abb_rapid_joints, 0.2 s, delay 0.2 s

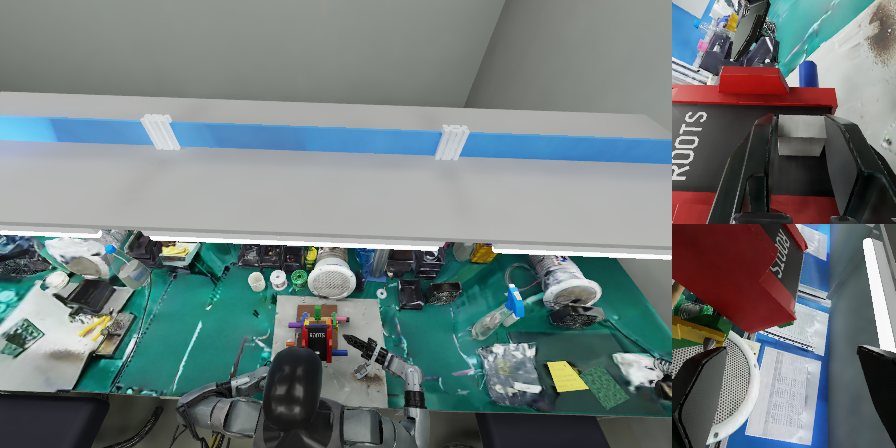R joints -10 -47 -15 -9 -65 -63 -17, 240 -102 188, 42 91 -1, -27 13 95, 71. L joints -18 70 -50 -47 16 3 -2, 178 -6 123, 41 -88 -25, -59 -5 -80, 26. Camera -48 -66 1090, 64 3 -76, 7 -100 2
T_ROB_R: MoveAbsJ [-9.8,-46.6,-14.5,-9.5,-65.4,-63.3,-17.1], vmax, fine, tool0;
T_ROB_R: g_MoveTo 71.1;
T_ROB_L: MoveAbsJ [-17.6,69.6,-50.3,-46.7,16.2,3.5,-1.9], vmax, fine, tool0;
T_ROB_L: g_MoveTo 25.8;

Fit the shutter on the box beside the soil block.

T_ROB_R: MoveAbsJ [1.3,-54.3,-14.1,-13.1,-47.5,-60.9,-0.5], vmax, fine, tool0;
T_ROB_R: g_MoveTo 43.2;
T_ROB_L: MoveAbsJ [-17.0,69.5,-50.8,-46.2,17.2,2.8,-1.1], vmax, fine, tool0;
T_ROB_L: g_MoveTo 0.0;
